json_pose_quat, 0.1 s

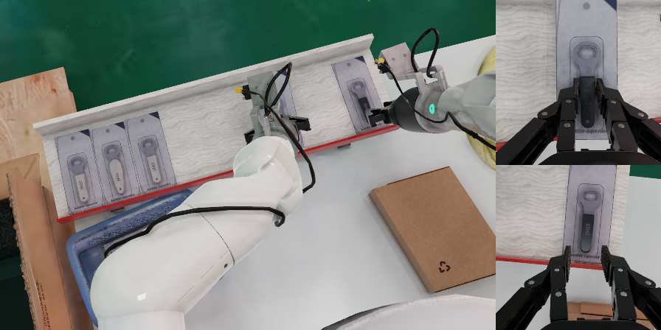R 552 -276 170, 38 6 -92, 10 -99 -2, 34. L 586 -90 154, 47 -22 -86, -8 -98 20, 20. Camera 226 73 1201, 27 -7 -96, -27 -96 0
{"right": {"position": [0.552, -0.276, 0.170], "rotation": [0.020, -0.979, -0.047, -0.197], "gripper": 0.034}, "left": {"position": [0.586, -0.090, 0.154], "rotation": [0.109, 0.964, -0.016, 0.244], "gripper": 0.020}}

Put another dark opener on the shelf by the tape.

{"right": {"rotation": [0.020, -0.979, -0.048, -0.196]}, "left": {"position": [0.588, -0.109, 0.151], "rotation": [0.110, 0.964, 0.002, 0.243], "gripper": 0.000}}
